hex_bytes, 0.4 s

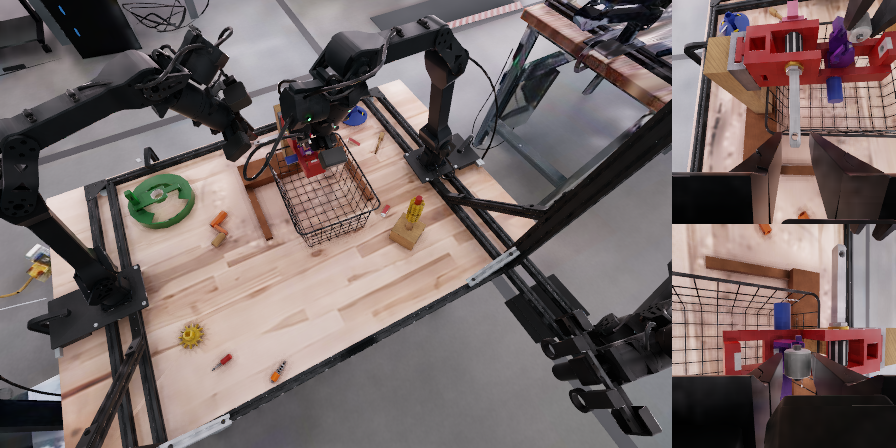R -60 522 517, -41 87 28, -38 -44 81, 19. L -187 512 525, 47 82 34, 42 13 -90, 19. Camera 774, 1 87 50, 100 -1 0

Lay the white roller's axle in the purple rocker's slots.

7F17FD81F7F97FC802FFF800800800800800800C32
